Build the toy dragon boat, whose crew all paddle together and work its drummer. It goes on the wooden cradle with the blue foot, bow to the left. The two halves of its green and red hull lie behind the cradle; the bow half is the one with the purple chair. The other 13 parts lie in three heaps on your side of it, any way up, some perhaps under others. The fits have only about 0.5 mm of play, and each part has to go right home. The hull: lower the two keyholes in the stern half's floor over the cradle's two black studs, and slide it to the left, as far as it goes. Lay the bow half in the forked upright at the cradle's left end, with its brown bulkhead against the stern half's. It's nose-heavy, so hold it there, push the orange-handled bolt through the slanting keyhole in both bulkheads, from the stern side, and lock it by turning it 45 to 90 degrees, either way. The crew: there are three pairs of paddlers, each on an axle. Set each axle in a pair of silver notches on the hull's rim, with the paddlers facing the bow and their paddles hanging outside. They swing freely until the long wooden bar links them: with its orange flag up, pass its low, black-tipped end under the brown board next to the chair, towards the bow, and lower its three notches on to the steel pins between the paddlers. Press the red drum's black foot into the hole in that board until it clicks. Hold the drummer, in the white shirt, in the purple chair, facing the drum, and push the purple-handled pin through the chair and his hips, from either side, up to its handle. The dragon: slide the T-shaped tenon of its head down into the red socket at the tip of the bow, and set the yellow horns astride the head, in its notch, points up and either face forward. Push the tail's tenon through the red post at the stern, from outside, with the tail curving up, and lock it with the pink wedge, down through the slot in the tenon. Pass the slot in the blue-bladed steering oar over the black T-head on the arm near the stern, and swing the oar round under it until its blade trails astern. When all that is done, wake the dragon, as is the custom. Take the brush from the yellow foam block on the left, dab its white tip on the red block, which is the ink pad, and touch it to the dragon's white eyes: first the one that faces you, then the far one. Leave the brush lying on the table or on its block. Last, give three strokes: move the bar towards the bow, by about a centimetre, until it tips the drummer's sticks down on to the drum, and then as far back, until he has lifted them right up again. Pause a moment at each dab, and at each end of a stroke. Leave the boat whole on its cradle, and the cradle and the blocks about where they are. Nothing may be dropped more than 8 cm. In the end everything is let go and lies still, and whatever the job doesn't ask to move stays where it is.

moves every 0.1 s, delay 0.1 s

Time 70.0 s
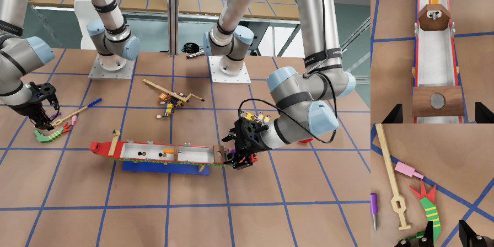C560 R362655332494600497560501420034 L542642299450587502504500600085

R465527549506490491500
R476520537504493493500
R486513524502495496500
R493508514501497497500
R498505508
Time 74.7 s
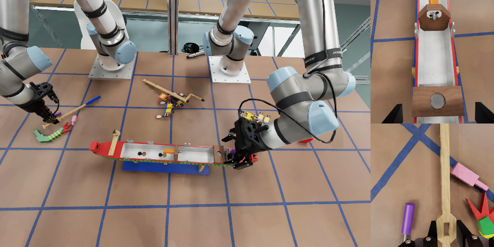C560 R353672345503600501567499426026 L542642299450587502504500600085

R499495499
R499497499
hold
hold
hold
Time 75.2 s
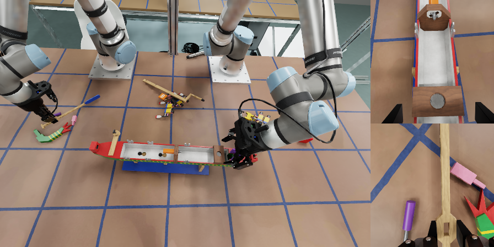C560 R353670345503600501567499426026 L542642299450587502504500600085

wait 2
R509497492499497499490
R533484473497489496490
R571465448495477492490
R617441427492464488490
R604446438493468489490
R582458455495476492490
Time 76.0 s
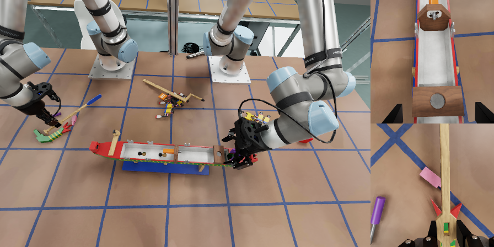C560 R370661332510599497580490441026 L542642299450587502504500600085

R607445457494470490490
R639428461493463487490
R622437469494468489490
R595451480496476491490
R607444488496473490490
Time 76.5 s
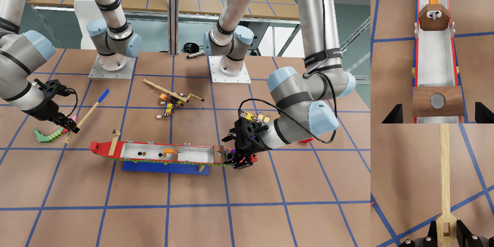C560 R403644319522598496593478470026 L542642299450587502504500600085

R613440496496472489490
R595449499496477491490
R582455503497480492490
R554470504498487495490
R533482504499492497490
